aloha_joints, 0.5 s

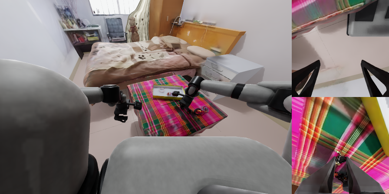R joints -49 53 -63 -101 38 69 -24, 446 -242 12, 0 1 -100, 74 -67 -1, 24. L joints -52 74 -75 -142 -6 58 -58, 334 181 80, -4 -1 -100, -100 -1 4, 89. Torso joints 333. Base. Camera 68 57 535, 68 -1 -73, 0 -100 1
[-0.910, 1.287, -1.302, -2.479, -0.111, 1.018, -1.006, 0.99, -0.861, 0.917, -1.091, -1.768, 0.655, 1.203, -0.418, 0.27, 0.333, 0.000, 0.000, 0.000]

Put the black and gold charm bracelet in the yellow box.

[-0.910, 1.287, -1.302, -2.479, -0.111, 1.018, -1.006, 0.99, -0.913, 0.928, -1.099, -1.809, 0.675, 1.231, -0.433, 0.00, 0.333, 0.000, 0.000, 0.000]
